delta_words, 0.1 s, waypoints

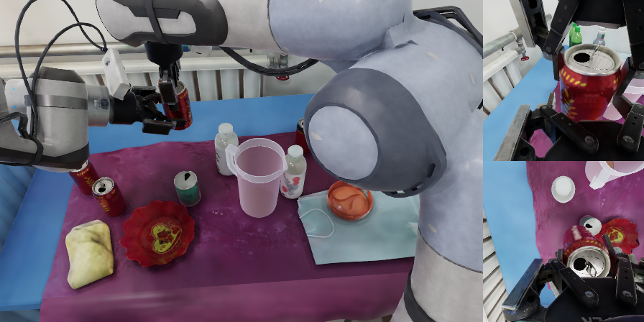R -167 504 610, -1 100 0, 6 0 -100, 67. L -161 545 611, 83 42 36, 40 0 -91, 88. Camera 818, -2 77 64, 100 2 0

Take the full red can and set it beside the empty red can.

R right 2 up 1 near 2 tipaway 0 close 40 L away 2 tipaway 0 close 1
